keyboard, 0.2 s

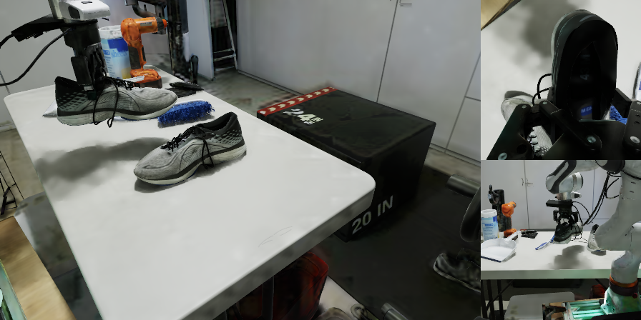R -353 288 758, 2 100 -3, -12 3 99, 80. Camera 449, -1 54 84, 100 3 0

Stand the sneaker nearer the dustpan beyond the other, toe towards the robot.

> x40
